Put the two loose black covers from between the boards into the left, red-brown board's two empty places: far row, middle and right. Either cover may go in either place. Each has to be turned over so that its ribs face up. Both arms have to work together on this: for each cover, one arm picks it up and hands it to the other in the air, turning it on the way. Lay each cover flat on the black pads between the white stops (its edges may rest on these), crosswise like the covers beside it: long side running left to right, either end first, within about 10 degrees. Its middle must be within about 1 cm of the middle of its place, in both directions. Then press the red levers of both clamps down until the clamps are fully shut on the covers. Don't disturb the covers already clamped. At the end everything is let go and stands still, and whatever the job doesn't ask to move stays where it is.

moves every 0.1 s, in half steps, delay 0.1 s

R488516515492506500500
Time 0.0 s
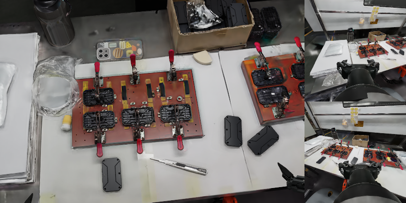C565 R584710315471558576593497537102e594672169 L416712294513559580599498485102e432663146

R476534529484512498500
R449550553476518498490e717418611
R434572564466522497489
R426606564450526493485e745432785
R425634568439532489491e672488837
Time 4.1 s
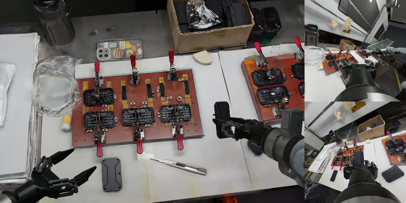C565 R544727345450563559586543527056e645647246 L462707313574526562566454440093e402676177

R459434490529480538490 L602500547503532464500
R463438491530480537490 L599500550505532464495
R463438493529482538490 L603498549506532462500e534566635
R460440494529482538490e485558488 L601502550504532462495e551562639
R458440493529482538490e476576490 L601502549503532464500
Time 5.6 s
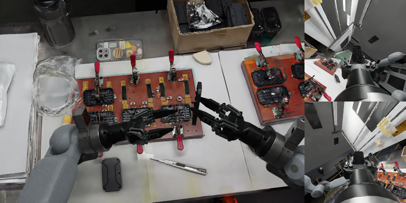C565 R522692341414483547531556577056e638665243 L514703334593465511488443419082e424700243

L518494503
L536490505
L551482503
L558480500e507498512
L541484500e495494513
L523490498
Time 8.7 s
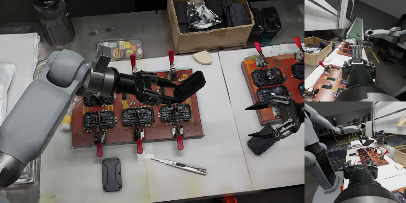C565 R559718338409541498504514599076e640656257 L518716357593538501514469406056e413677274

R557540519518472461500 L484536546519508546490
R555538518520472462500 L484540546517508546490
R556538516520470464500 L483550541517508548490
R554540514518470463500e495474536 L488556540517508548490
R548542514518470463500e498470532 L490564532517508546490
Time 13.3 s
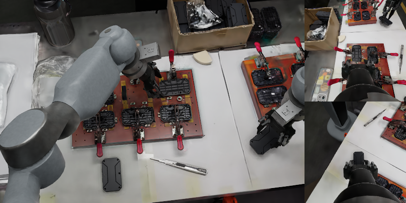C565 R585760340487598488438501579056e633652276 L506757384542590511513506401070e440661297

R514364526501502502490 L479406478498502485500
R511364523501502504490 L493410463494500474500
R483386518491512518490 L497434456489496468500
R456406511479520532490 L508450453489496464500
R449438508475524535490 L514464452487498462500
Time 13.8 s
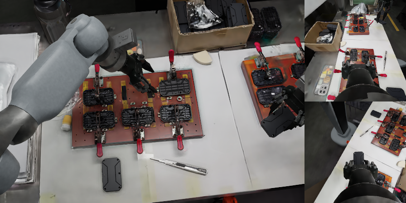C565 R583730342477596483443501582056e636643275 L502737377558581507516498401070e420659291

R444454508476526537490e489478526 L511470455487496464500
R448466503473526534490 L511470457487494464500
R450470502473526532490 L513470456487496464500
R444470500473524534490 L511470457487496464505
R447468499473524534490 L511470457487494464505
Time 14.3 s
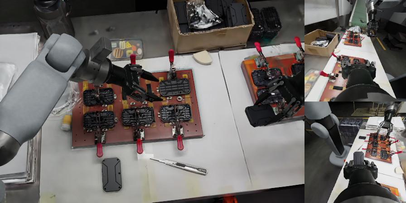C565 R568719342444578471460505592056e634640280 L505729366580560502516481403070e412667283

R448470501473524534490 L509472457487494464500
R444470500473526534490 L509472455489494464500
R443472496473524534490 L511470457489494462500
R441472495472524536490 L509470455487496462500
R441470497472524538490 L511470455487496464500
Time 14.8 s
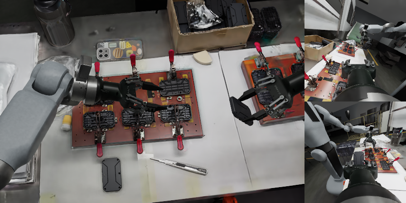C565 R551708341414543472479520596056e632643281 L509719354596527501511464408074e409677270

R441470495472524536490 L508470459487494464500
R439470495472524536490 L509470457487494464500
R438468492472524536490 L509472455487496464500
R440470491472524536490 L511470455487496464500
R441468489472522538490 L515470456487494464500
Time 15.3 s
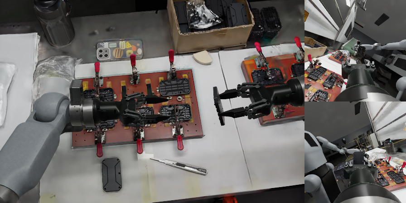C565 R535699341401506488491539592056e632652276 L511710344600494504501450413074e410686259

R441468489474522537490 L513470456487496464505
R440470491475520535490 L513470458489496464505
R455476491481514526490 L509478471492496475500
R469484490489508518490 L507488479494498484500e500508484
R486490497496504509490 L504490493498500491500e494498499
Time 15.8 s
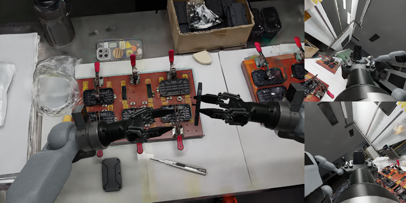C565 R523693340402479506493555583056e632659271 L513704335594469510490443419078e414694249

R492496498 L504502493
R499496504
R499496504
R500496502
hold
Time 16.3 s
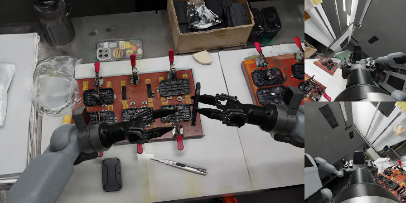C565 R522691340404475508492557582056e632660270 L513703334593465510487442419079e414694249

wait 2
L518494501
L537486501
L554480499
L558478498
L544484499
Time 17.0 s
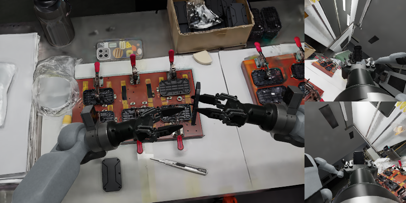C565 R522691340404475508492556582056e632660270 L520700335593465511488443419079e416694250

L527490499
L513498499500500502462
L507500498500500502462
L502500499500500500472
L500504498500500500486
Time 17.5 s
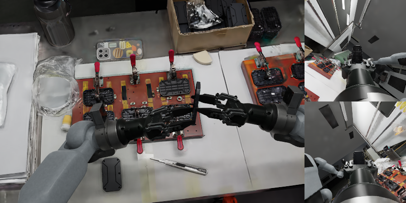C565 R522691340404475508492556582057e632660270 L525698335593465511488443419056e417695250

L500504498500500500486
L500504498500500500486
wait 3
R500500500500500500521
R500500500500500500521
R500500500500500500518
R502500500500500500506 L501494502
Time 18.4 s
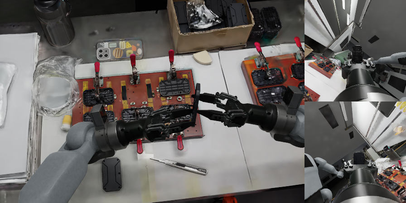C565 R522691340404475508492556582071e632660270 L525699334593466511488443419056e417695250

R525508500 L501494502
R548514498500502498500 L501496502
R554536532499512479492 L489504510504502509490
R544548561497518464492 L475512518505504520490
R520542577494520457484 L451524537511504536490
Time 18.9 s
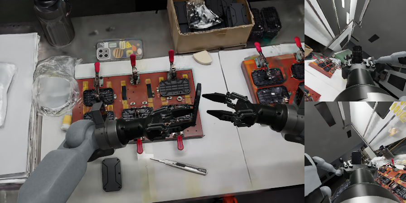C565 R529696344402484513501557582073e634658268 L524700335595469509489443418056e416693252

R497538578495520455488 L441534545515506545490
R485532575497518456483e506484501 L435534552519506548490
R485532575497520456489e501492504 L436536550519506548490
R486528579496520458484 L434536547517506548490
R485530577496518458488 L434534547517508548490
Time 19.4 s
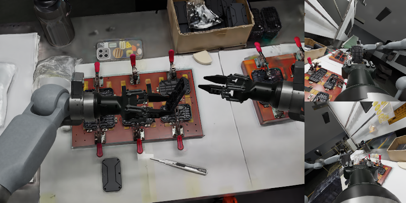C565 R529708364408525532540553575050e636652269 L510709346600508502505455411056e405680263

R484528580497520456483 L434534549517508548490
R480532578497520456488 L433534551517506548490
R473534572496518458483 L432536549517506548490
R471542567494518457488 L432536549517506548490
R460550558494518457483 L436536548515506547490
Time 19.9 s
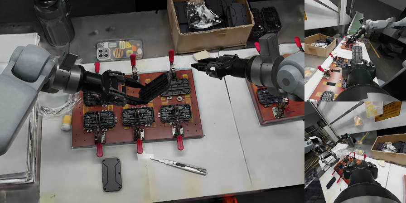C565 R527718385433559546572533562027e629652281 L493718358587549500514474404056e401666274

R454558552497518456488 L439540546515506547490
R443568537496518458487 L452548543517506548490
R437574527494518459492 L463556540517508548490e514460535
R450558516495512472489e412506562 L478564531515508545490e522470535
R464536511496506483494e439486546 L484566531516508543490
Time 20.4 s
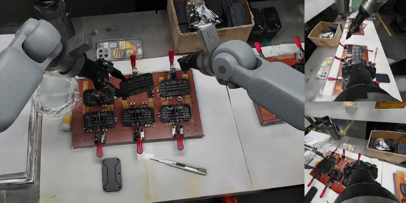C565 R518733396467579551588506547006e609659297 L481729368562578504516493401056e402656282

R498518514501504488500 L491554518511506532490
R499506504 L499534510507504520490
R504504501e501478511 L496516507504500509490
R504502501e502478509 L500504502
R507500504
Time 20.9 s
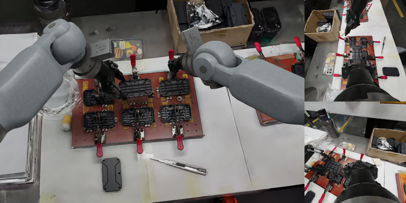C565 R512738397474582551589501545000e602656303 L479741373542590509512505401056e408654287

R506502501
R504504499
hold
hold
hold
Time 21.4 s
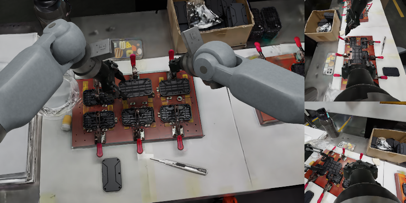C565 R513738397474582551589500545000e602655303 L479741373542590509512505401056e408654287

hold
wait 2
L500518500
L500538500
L500568500
L501584504
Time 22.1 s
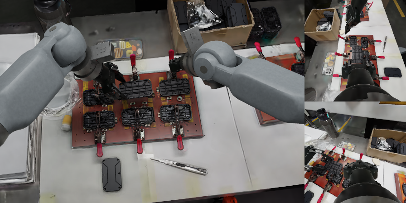C565 R513738397474582551589500545000e602655304 L479745373542590510512505401056e409655287

L496576517
L490556532
L488536540
L485532533
L489522520
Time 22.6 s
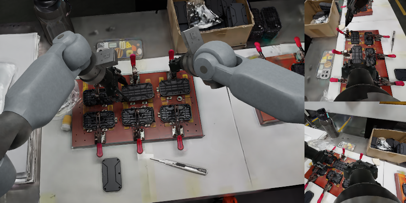C565 R513738397474582551589500545000e602655304 L479759379543590510512505401056e420660291

L490516506
L494508500498500501516
L500506498500500502516
L500502498500500502513
hold
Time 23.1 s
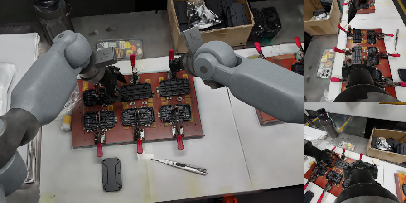C565 R513738397474582551589500545000e602655304 L478762381542590510513505401068e424660293

L496504499
L496504499
hold
hold
hold
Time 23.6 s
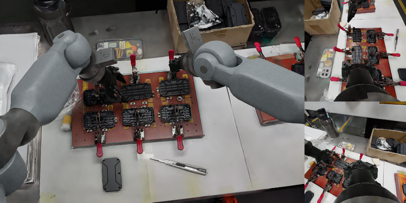C565 R513738397474582551589500545000e602655304 L478762381541591509513504401070e423660292

L492476498
L481454495
L467420500502494499500
L466400497503486497500
L490412506504472493485
L515438514504460491485
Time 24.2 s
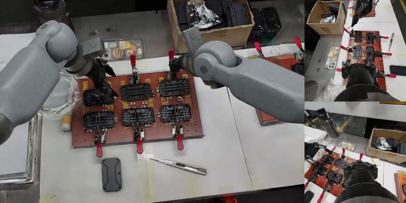C565 R513738397474582551589500545000e602655304 L470747381541590514522505402068e412656289

L531464510502456490476
L528472511504454493484
L527474515504452493478
L526476513504454493485
L507482520503446497479e480388530
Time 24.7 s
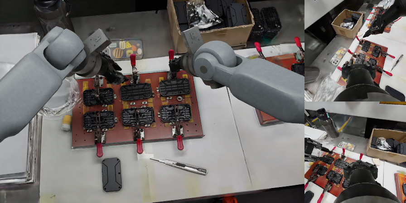C565 R513738397474582551589500545000e602655304 L478737385540586532557504418037e404654284

L500492516501440496486e493428521
L507502514501440496482e505482512
L514508516501444496488
L529516516501454494489
L528518520504458493494
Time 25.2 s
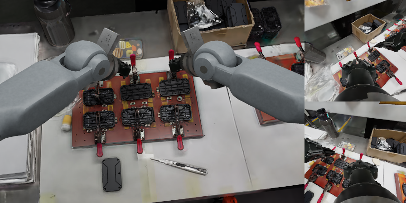C565 R513738397474582551589500545000e602655304 L480736391523584550589503454012e404645289

L517516515501468494491e527510515
L510512509501478496494e520488518
L495502511502490500500
L497504503
L496502501
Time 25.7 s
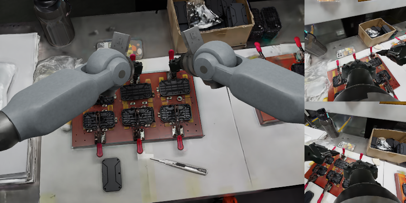C565 R513738397474582551589500545000e602655304 L484738394516582555596500473000e410649291

hold
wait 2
R499510518 L496510516
R501520537500502500500 L492520533
R502532558 L485530552
R502538566e442482533 L479538559e546490528
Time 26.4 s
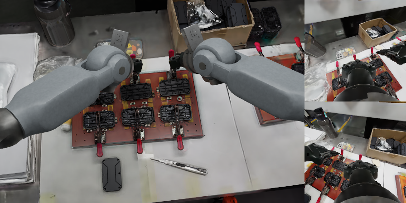C565 R513741402474582551590501545000e599655305 L484741398516582555596499472000e413649293

R503546561e440482532 L478546552e547494524
R508548551 L474546545
R507554529 L475548525
R507554512 L479548509
R505546497 L485540500
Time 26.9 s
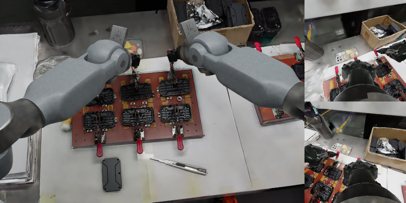C565 R512750413474582552590501544000e587654310 L482750408516582555596499472000e423650297

R503536495 L492530498
R500524494e488494505 L494520499
R497518495e490490508 L498516500e507494506
R498512493 L498510500e505490505
R498510491 L497508497
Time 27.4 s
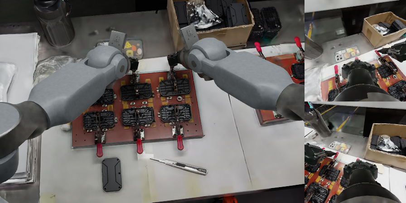C565 R513756414475581552590500543000e584655311 L481756408516582556596500473000e425652297

R498510491 L497508495
R498510491 L497508495
R499510489 L497508495
R498510491 L497506495
R498510491 L497506495
R498510491 L497506495
R498510491 L497506495
R498510491 L497506495
R498510491 L497506495
R498508491 L497506495
R498508491 L497506495
R500482485498500500514 L499480489500500500514
R501456480498500500505 L498452483500500500505
R507422456500500502517 L500420459500502500518
R513398439501500502513 L506398436500502498514
